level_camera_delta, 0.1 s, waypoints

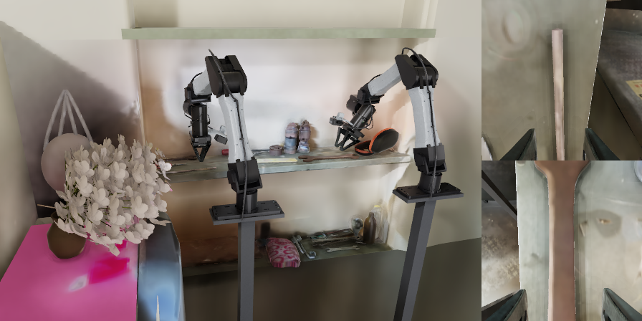R 407 478 1448, -56 82 -11, -16 2 99, 48. L -147 478 1308, -1 100 -1, 28 -1 -96, 31. Camera 531, 0 35 94, 100 -1 0

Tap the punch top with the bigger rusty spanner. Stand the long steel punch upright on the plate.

R501529496500500500501 L500530501500500499499
